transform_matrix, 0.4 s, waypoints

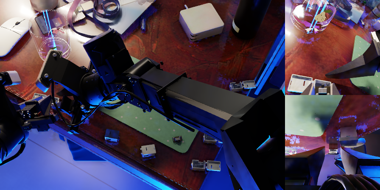R 402 151 14, 15 74 -65, -98 19 -1, 26. L 390 179 32, 84 -37 -39, -16 -86 48, 17. Camera 0 1 704, 52 -2 -85, 1 -100 3
right matrix: -0.116 -0.983 0.145 0.402 -0.643 0.185 0.743 0.151 -0.757 -0.007 -0.653 0.014; gripper: 0.026
left matrix: 0.513 -0.157 0.844 0.390 0.347 -0.861 -0.371 0.179 0.785 0.483 -0.387 0.032; gripper: 0.017

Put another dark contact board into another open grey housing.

right matrix: -0.115 -0.983 0.145 0.401 -0.636 0.185 0.749 0.152 -0.763 -0.006 -0.646 0.014; gripper: 0.006
left matrix: 0.512 -0.157 0.844 0.392 0.347 -0.861 -0.371 0.177 0.786 0.483 -0.387 0.032; gripper: 0.012
